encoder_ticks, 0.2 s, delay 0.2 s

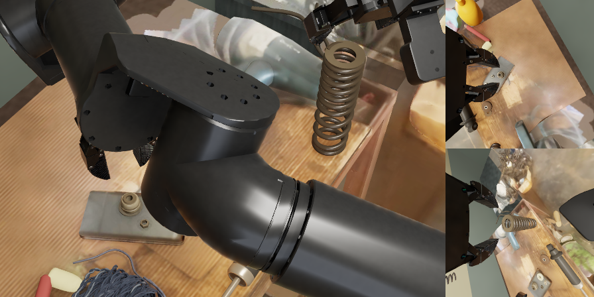R joints -144 -37 114 -149 -13 50 83, 346 -148 239, 40 -31 -86, 61 79 0, 87. L joints -113 17 -114 -55 134 80 19, 533 134 112, 7 -5 -100, -49 -87 1, 44. Camera 83 561 885, 35 -53 -78, -84 -55 0
415,1625,3349,348,1906,2616,2995,87,766,2243,746,1426,3570,2954,2264,44

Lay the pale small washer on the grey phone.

415,1625,3349,348,1906,2616,2995,88,757,2242,734,1421,3573,2948,2260,45
